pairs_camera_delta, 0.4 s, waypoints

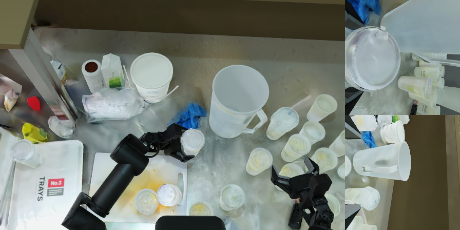R 368 143 1021, -23 -73 64, 97 -21 10, 107. L 79 118 1266, 85 9 52, 17 89 -43, 100. Camera 1268, 1 -44 -90

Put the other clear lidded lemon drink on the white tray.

L: position x=+1 y=+0 z=+0 rotation rx=-0.1 ry=+0.2 rz=+0.3 grip=-64
